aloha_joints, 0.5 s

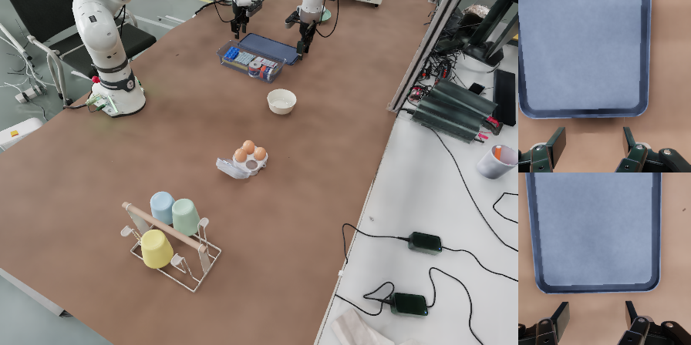R joints 53 46 27 -94 -27 133 94, 149 142 25, 1 1 -100, -3 -100 -1, 65. L joints 7 49 -49 -105 50 130 114, 500 145 23, 0 1 -100, 2 100 1, 65. Camera 884 -1138 848, -24 54 -81, 89 46 4
[0.115, 0.862, -0.861, -1.838, 0.880, 2.265, 1.984, 0.74, 0.932, 0.796, 0.472, -1.634, -0.464, 2.328, 1.641, 0.74]

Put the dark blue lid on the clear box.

[0.085, 0.914, -0.844, -1.787, 0.885, 2.269, 1.994, 0.74, 0.942, 0.826, 0.467, -1.621, -0.467, 2.336, 1.639, 0.74]
